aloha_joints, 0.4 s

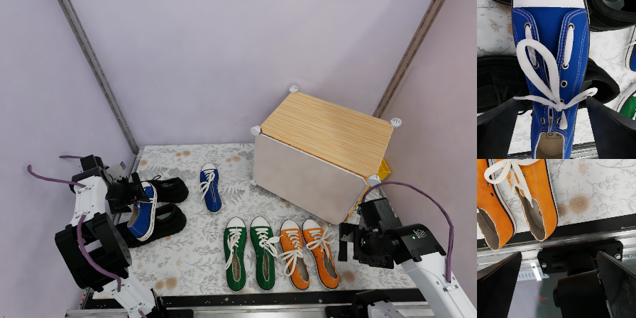R joints 10 49 54 -76 5 21, 130 -282 170, 33 -3 -94, -18 -98 -4, 86. L joints 28 102 83 -53 22 4, 349 422 141, 44 -20 -87, 27 -90 34, 76. Camera -110 64 894, 66 -1 -75, -2 -100 0
[0.493, 1.773, 1.454, -0.932, 0.391, 0.073, 0.87, 0.173, 0.853, 0.936, -1.331, 0.081, 0.361, 0.99]

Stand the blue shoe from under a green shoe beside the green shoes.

[0.461, 1.755, 1.308, -0.776, 0.369, 0.030, 0.87, 0.173, 0.853, 0.936, -1.331, 0.081, 0.361, 1.00]
